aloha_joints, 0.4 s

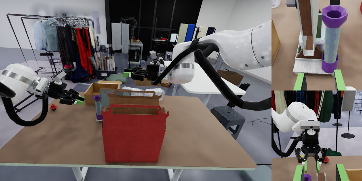R joints -5 17 29 -107 97 114 -124, 567 54 309, 0 100 0, 100 0 0, 46. L joints -11 11 26 -123 -68 97 131, 541 306 131, 6 -90 -43, -99 -11 9, 41. Camera -19 17 532, 87 -3 -49, -1 -100 6
[-0.184, 0.195, 0.449, -2.143, -1.187, 1.690, 2.280, 0.47, -0.080, 0.291, 0.510, -1.873, 1.691, 1.987, -2.159, 0.52]

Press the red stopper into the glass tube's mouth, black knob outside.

[-0.285, 0.069, 0.466, -2.047, -0.701, 1.932, 1.808, 0.46, -0.080, 0.291, 0.510, -1.873, 1.691, 1.987, -2.159, 0.52]
